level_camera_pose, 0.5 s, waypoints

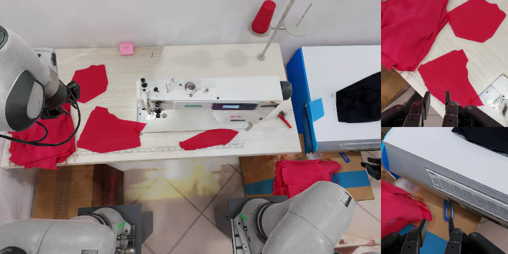R 770 920 151, -22 89 40, 87 -1 49, 36. L -351 668 271, -8 99 6, 66 0 75, 26. Camera 926, 3 95 31, 100 -4 0
R692730288478589540587499549036 L412667318492599506566500575026

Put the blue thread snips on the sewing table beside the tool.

R696747291475588541586500551036
